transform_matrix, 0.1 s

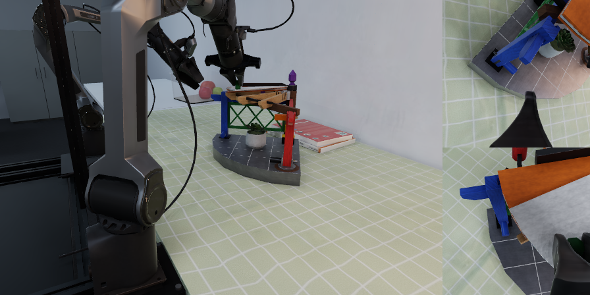R 364 36 233, 49 45 -75, 67 -74 -1, 14. L 302 176 217, 55 -45 -70, -10 -87 48, 49. Camera -46 -676 337, 42 84 -34, 89 -45 0
right matrix: 0.562 0.667 0.490 0.364 0.495 -0.745 0.447 0.036 0.663 -0.008 -0.749 0.233; gripper: 0.014
left matrix: 0.831 -0.104 0.547 0.302 0.189 -0.871 -0.453 0.176 0.523 0.480 -0.704 0.217; gripper: 0.049

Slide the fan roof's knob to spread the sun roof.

right matrix: 0.582 0.645 0.495 0.363 0.489 -0.764 0.421 0.017 0.650 -0.004 -0.760 0.229; gripper: 0.008
left matrix: 0.831 -0.103 0.546 0.302 0.190 -0.870 -0.454 0.176 0.522 0.481 -0.704 0.217; gripper: 0.050
